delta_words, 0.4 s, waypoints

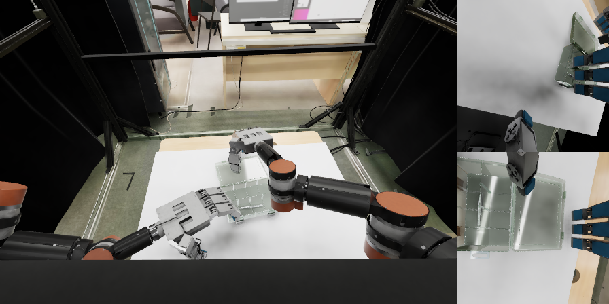R 43 632 467, 3 95 -31, -32 -29 -90, 102, tips -102 -46 146, -138 -167 143, -110 -184 140, -82 -201 138. L -63 632 188, 9 100 -4, 46 0 89, 115, tips -103 43 145, -140 179 140, -110 195 139, -80 208 137. Base. Head 0 50. Camera 701, -1 77 64, 100 1 0

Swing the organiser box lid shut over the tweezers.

R right 1 down 7 tipaway 0 open 3t500500500r500500500 L right 1 down 1 tipaway 0 open 1t500500500i500500500m500500500r500500500 B500500500 E500499
